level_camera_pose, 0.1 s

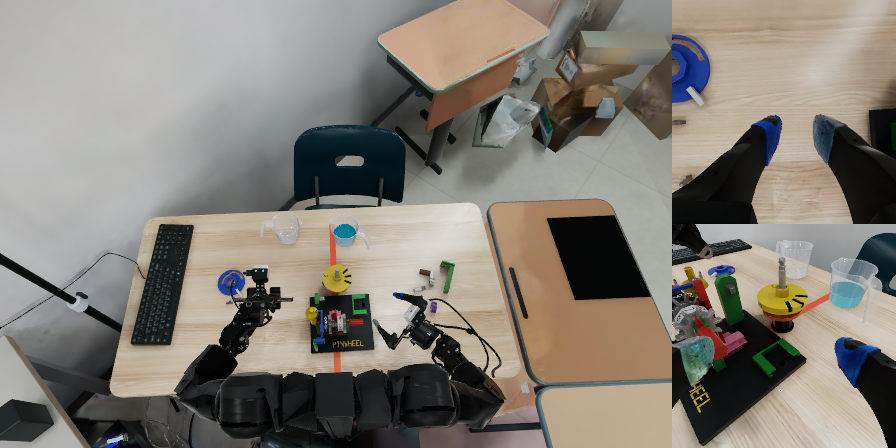R 121 1112 365, -77 14 62, 63 0 78, 91. L -215 1140 426, 5 81 58, 100 -5 -2, 24. Camera 1242, -1 87 50, 100 2 0
R530778341423514562563500578091 L446785357505581558600495498024

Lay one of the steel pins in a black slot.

R530778341423514562563500578092 L435788354489583554596496526022
